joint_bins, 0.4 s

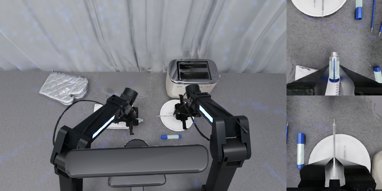R joints 0 116 73 -38 -21 93, 388 -187 80, 11 36 -93, 99 -4 11, 3. L joints -29 120 86 -44 12 -119, 367 9 104, 5 -27 -96, -100 1 -5, 18. Camera 70 -19 929, 47 -1 -89, -6 -100 -2

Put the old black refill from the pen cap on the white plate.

111 137 127 146 130 110 0 128 128 128 128 128 128 0
